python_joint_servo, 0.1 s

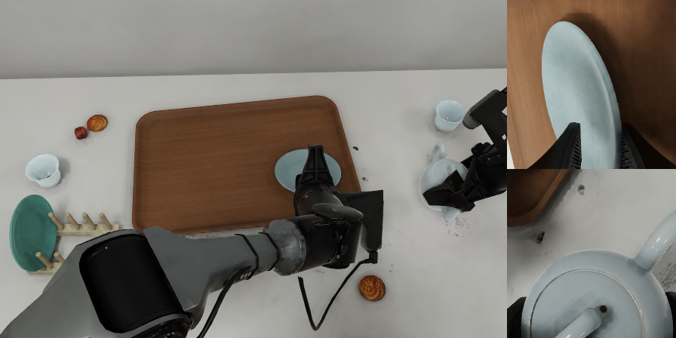R joints -17 107 -60 45 48 -86, 370 -291 86, 25 46 -85, 65 -73 -20, 73. L joints -59 140 -102 61 47 -9, 394 -89 39, 71 1 -70, -70 0 -71, 21. Camera 11 -3 672, 56 1 -83, -1 -100 -2
right.servo_j([-0.297, 1.870, -1.051, 0.785, 0.833, -1.501])
right.gripper.move(0.073)
left.servo_j([-1.035, 2.451, -1.772, 1.057, 0.828, -0.163])
left.gripper.move(0.021)

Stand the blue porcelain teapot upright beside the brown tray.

right.gripper.move(0.067)
left.servo_j([-1.051, 2.436, -1.744, 1.067, 0.832, -0.193])
left.gripper.move(0.023)
